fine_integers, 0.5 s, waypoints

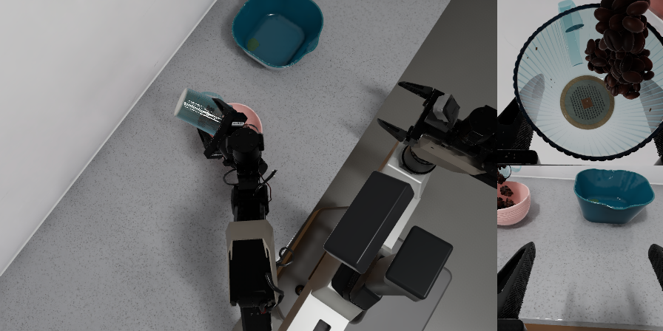R 132 -333 196, 99 6 -15, 7 -100 1, 100. L 463 -81 154, 90 -32 -30, 6 77 -64, 80. Camera 212 108 1071, 11 -16 -98, -81 -58 0
13224,-33331,19627,-23557,-851,-20210,9980,46257,-8120,15364,-3767,19103,-7253,7961

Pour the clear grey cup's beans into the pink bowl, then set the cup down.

13225,-33335,19627,-23559,-848,-20211,9980,45419,-9142,16279,-1792,19192,-5871,3844
